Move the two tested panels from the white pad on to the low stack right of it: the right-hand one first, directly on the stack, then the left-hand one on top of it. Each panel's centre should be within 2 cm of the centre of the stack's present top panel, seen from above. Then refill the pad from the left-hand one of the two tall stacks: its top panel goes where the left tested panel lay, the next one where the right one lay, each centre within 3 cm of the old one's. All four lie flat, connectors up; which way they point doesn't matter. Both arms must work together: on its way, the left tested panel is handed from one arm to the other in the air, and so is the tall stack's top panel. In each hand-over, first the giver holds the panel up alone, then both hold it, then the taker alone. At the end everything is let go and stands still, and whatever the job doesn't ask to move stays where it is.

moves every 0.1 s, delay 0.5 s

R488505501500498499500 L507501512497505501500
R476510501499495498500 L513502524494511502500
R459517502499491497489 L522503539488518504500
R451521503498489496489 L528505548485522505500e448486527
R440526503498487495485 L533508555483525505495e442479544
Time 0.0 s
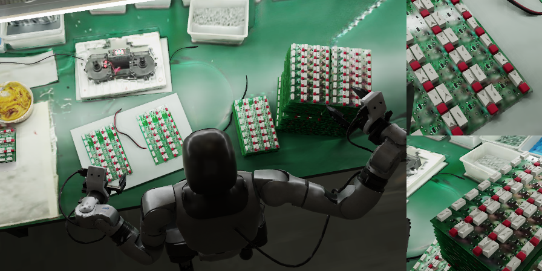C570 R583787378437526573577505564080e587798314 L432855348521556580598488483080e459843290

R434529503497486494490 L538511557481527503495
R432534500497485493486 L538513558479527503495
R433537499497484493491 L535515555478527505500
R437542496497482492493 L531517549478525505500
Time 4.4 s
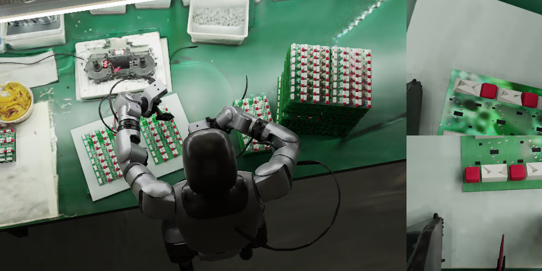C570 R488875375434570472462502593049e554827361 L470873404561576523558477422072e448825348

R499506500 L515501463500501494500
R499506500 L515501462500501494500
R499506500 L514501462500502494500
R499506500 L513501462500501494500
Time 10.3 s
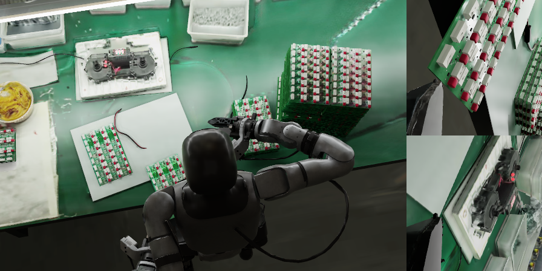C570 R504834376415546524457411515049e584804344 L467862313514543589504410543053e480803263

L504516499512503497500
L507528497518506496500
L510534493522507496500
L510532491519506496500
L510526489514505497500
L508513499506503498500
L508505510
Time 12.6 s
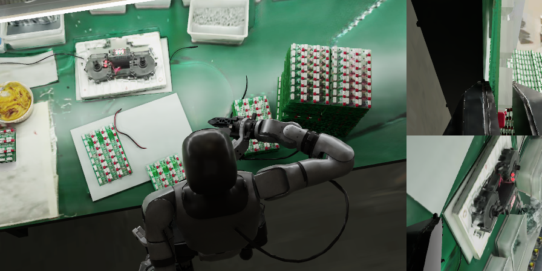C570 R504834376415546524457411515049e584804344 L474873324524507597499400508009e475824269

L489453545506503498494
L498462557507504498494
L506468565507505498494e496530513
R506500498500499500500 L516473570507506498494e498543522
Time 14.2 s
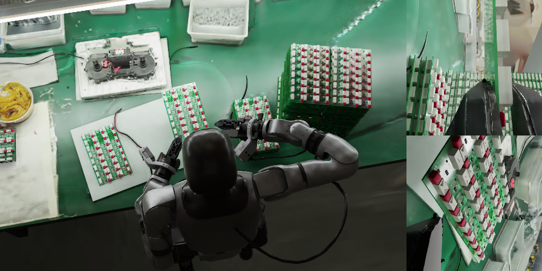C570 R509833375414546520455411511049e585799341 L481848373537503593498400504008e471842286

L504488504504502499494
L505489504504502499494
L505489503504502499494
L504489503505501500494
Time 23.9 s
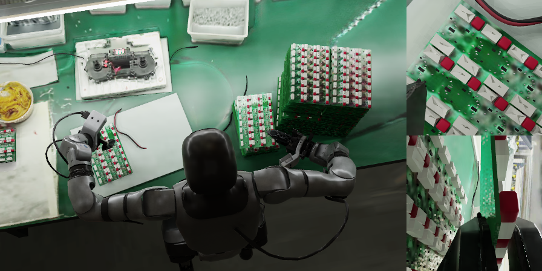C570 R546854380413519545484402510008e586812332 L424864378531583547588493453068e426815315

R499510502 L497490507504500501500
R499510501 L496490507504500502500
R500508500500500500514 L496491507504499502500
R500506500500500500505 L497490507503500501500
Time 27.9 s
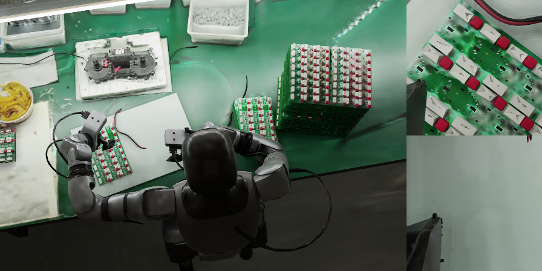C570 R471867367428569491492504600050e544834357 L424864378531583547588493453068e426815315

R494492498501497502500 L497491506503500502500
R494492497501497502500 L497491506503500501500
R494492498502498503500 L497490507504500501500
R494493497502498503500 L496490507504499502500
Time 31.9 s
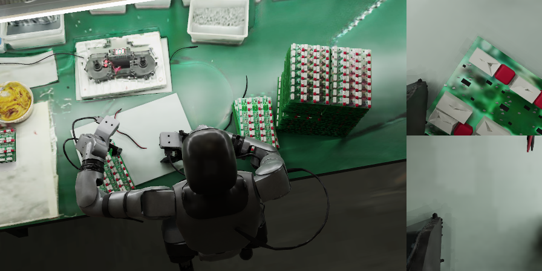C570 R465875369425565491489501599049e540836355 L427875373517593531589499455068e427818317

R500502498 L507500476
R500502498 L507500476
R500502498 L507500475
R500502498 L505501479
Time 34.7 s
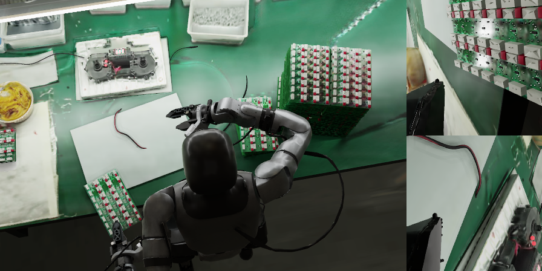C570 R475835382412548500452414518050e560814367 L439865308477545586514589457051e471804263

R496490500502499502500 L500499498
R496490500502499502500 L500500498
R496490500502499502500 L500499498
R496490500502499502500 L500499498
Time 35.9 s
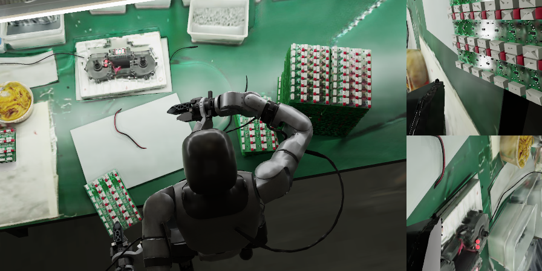C570 R476830383411546499454411501050e560813368 L439865308477545586514589458051e471804263

R499498499 L500499498
L500499498
R499499499 L500499498
L500499498
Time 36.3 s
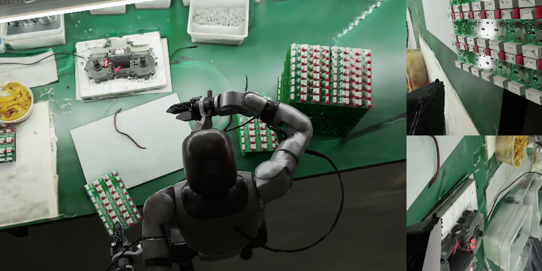C570 R475830383411545499455411501050e559812368 L439865308477545586514589457051e471804263

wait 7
L499509496503497501500
L499517492507494503500
L500529485510492504500
L501535480511491505500
L502533480509492504500
L503528482507493503500
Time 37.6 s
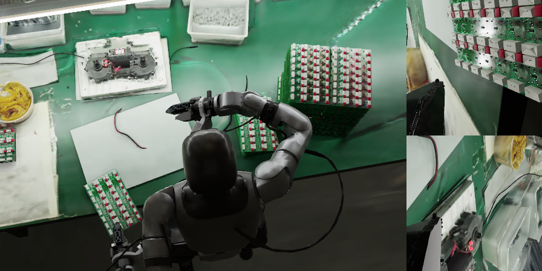C570 R475830383411545498455411501050e559812368 L439865308475543587515590460051e471806263

L499516498503497501500
L494507513
L490500525
L487498529
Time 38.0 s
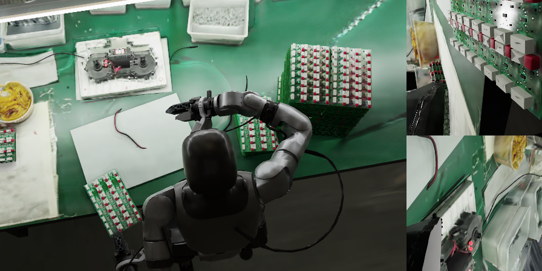C570 R475830383411545498455411501050e559812368 L438875304463527589513596476051e471817266

L491499519500500500460
L496500510500500500460
L499501504500500500465
L500501503500500500484
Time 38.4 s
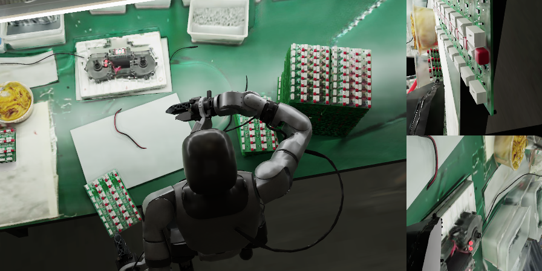C570 R475830383411545498455411501050e559812368 L435878308461524589513597479051e470824269

L501503502499501500488
L501504502498501500488
L501504502498501499489
L501494502
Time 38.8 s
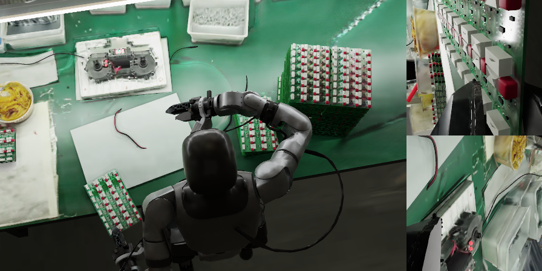C570 R475830383411545498455411501050e559812368 L434877311460523589513597481013e470824269

L502484502
L501470506499502500490
L500463510
L497459524502503500491
L495459536504504501493
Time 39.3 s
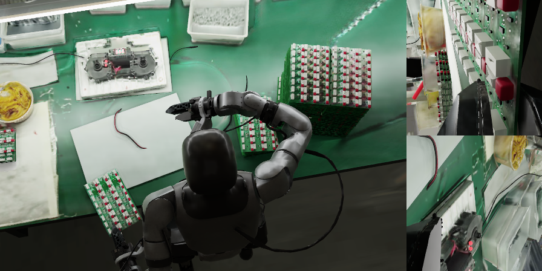C570 R475830383411545498455411501050e559812368 L433875311460523589512597481012e471821267

L493459553508506502494
L491461561508507503494
L493465566508507503494
L496468568508507503494
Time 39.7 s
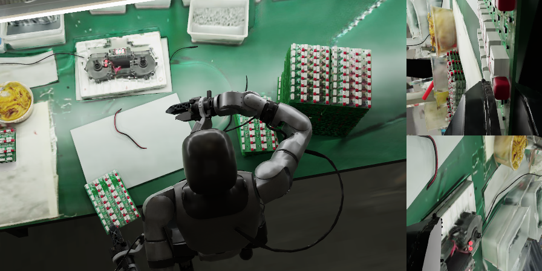C570 R475830383411545498455411501050e559812368 L433863314461525589513597478008e473814265

L504474568507506502494
L511479567507506502494
R498501496500502500500 L521485567506506502494
R495502492500505499500 L528490567505507503494
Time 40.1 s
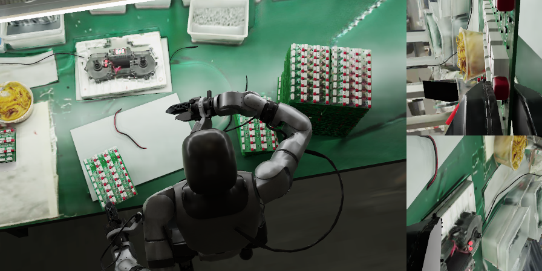C570 R475830383411545498455411501050e559812368 L431853332467518593510598484008e472815265

R494503491499506498500 L530493562505506503494
R495503491499507498500 L529494558505506503494
R498504495500505498500 L524495545504505503494
R500504497 L519497535502504502494
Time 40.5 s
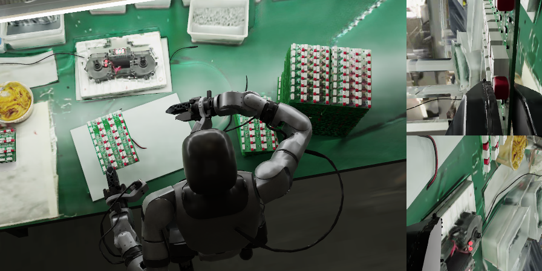C570 R475829382410544499456410500050e559813368 L434846356473510596508599492008e467827272

R500504500 L513496520502503502494
R501504499 L508494511502502502494
R501504499 L505493505502502501494
R501504500 L505492505503502501494
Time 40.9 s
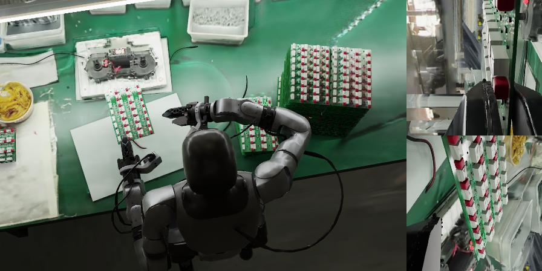C570 R472829379411545504455411505050e559814367 L444845375480504598506600497008e466840283

R501504500 L505491505503502501494
R501504500 L504491505503501501494
R501504500 L504490505504501501494
R501504500 L505490505504502501494
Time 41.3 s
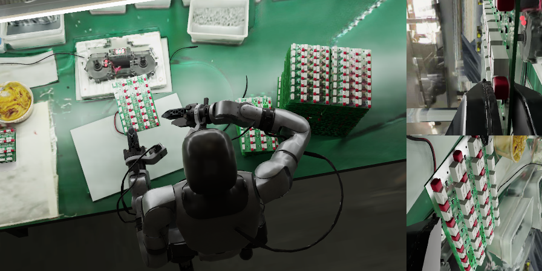C570 R472829379411545505455411504050e559815367 L446846379481506598505600495008e466843288

R501504500 L505490505504502501494
R501503500 L505490505503502501494
R501502500 L505490505503502501494
L505490505503502501494
L505490505504502502494
L505489505504502502494
R499510505500500508500 L505489505504502502494
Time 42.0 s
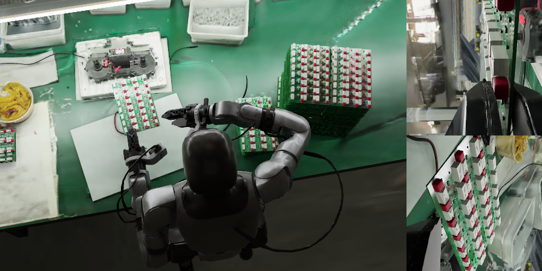C570 R472830379411546505454411504050e559815367 L446846379480506598505600495008e467843288

R497519509500500517500 L504490505503501501494
R496530514501500526506 L504490505503501501494
R494533516502499530506 L505490505503502501494
R497531515503499527506 L505489505504502501494
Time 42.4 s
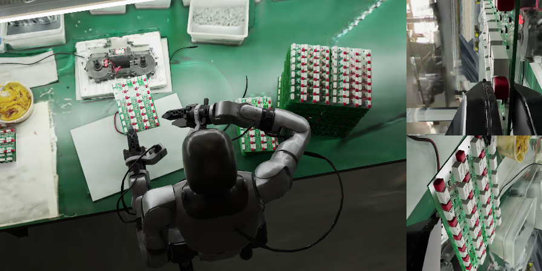C570 R473830379411546505454411505050e559816366 L446846379480506598505600495008e467843288

R499528512502499522500 L505489505504502501494
R493517507501499512500 L505489505504502502494
R486508502500499504500 L505489505504502502494
R478499501500500501492 L505489505504502502494
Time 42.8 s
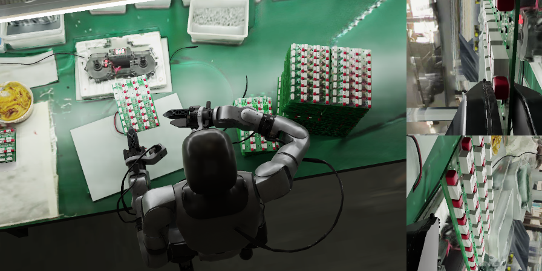C570 R471839384402520508481402504055e557823363 L446847379480506598505600494008e467843288

R474496500500500500492 L505490505504502501494
R475497501500500500491 L505490505503502501494
R478497502500500500495 L505490505503502501494
R487499502499500500460 L505490505503502501494
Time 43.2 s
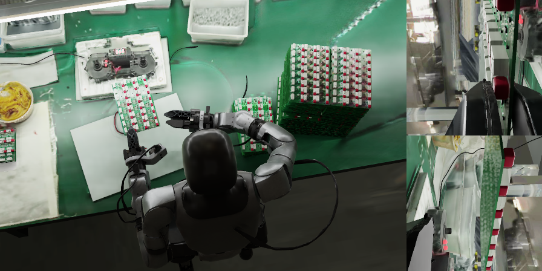C570 R468846387400501507499400502056e549828362 L446846379480506598505600495008e467843288

R494499501499500500460 L505489505504502501494
R498498499499500500468 L505489505504502502494
R498498498500499500488 L505488505504502502494
R498499498500499500492 L505488506505502502494
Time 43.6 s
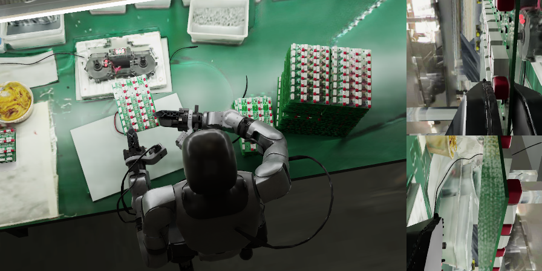C570 R460845387400501506499400501046e543828363 L446847379480506598505600495008e467843288

R498499498500499500492 L505488506504502501494
R498499498500499500492 L505488506504502501494
R499499498 L505488506504502501494
R499499498 L505488506504502501494
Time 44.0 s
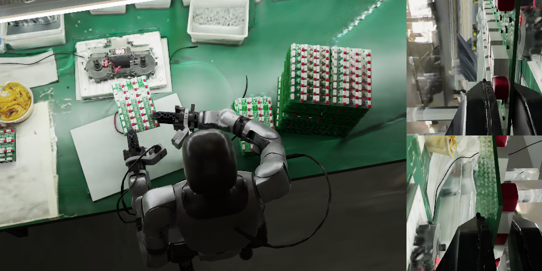C570 R459845387400501507499400502009e541828363 L446847378480507598505600494008e467843288

R498499498 L505488506504502501494
R498499499 L505488506504502501494
R499499499 L505488506504502501494
R498499498 L505489505504502501494
R498500497 L504490503504501501494
R498501497 L503492503504501501494
R499502496 L503492502503501501494
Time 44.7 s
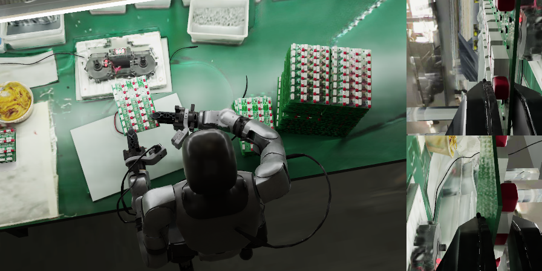C570 R459845388400501507499400502008e541828363 L446847379480507598505600494007e466843288

R499502496 L503493502503501500494
R498502496 L503493502503501500494
R498503496 L503494502503501500494
R499503496 L503494502503501500494
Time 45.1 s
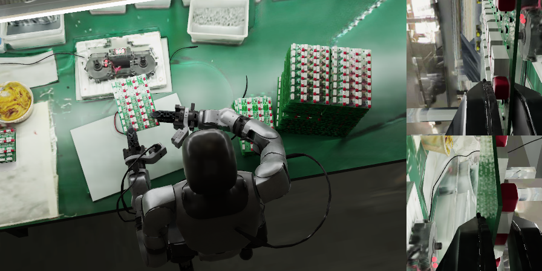C570 R459844388400500508500400501008e541828364 L446846379480506598504600495007e466843288

R499503497 L503493502503501500494
R498503496 L503493502503501500494
R498503496 L503494502503501500494
R499503497 L503494502503501500494
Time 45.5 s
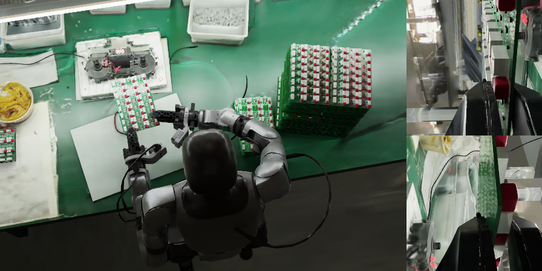C570 R459844388400499508501400501008e541828364 L446846379480506598504600495007e466843288

R499503497 L503494502503501500494
R498503496 L503494502503501500494
R498503496 L503494502503501500528
R499503497 L503494502503501500528
R499503496 L503497502501501500519
R498502496 L500502500
R498501496 L500503500
R499501496 L499503499
R498501496 L499503499
R498501496 L502503488
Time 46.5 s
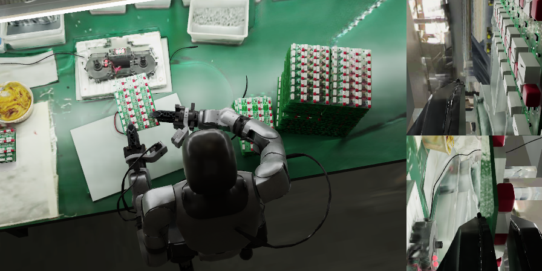C570 R459845388400501508500400501008e541828364 L446843380481501598504600499035e466843289

R498501496 L504503478
R498501497 L508501464
L508501456
R513497498500503499493 L508500459
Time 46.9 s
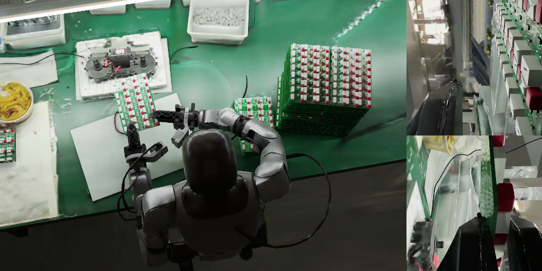C570 R459845388400501508500400501008e541828364 L447843380481502598504600499035e467842287

R526493496499505498493 L505501466
R543483494499508498493 L502502481
R549474492499509499493 L499504491
R558472491499511498493 L497505497
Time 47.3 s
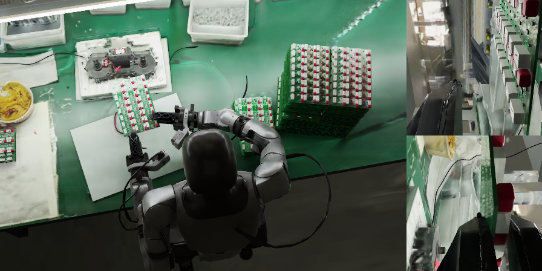C570 R459846388400503507498400502008e545828362 L450843367482501598504600499035e470836279

R560470490499511498493 L497507497497499500500
R563474491500511498493 L497507496496499500500
R562478490500509499493e546466462 L497507496496499500500
R562487491500507501493e536463464 L496508496496498500500
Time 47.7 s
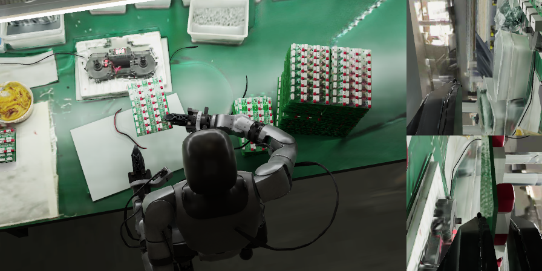C570 R477845386403511520490401505008e561826356 L451842361482499598504600502035e473830273

R562493492501504502493 L496508496496498500500
R563501493502502503493 L496508496496498500500
R566509494501502502493 L497508496496499500500
R564515495 L497508496496499500500
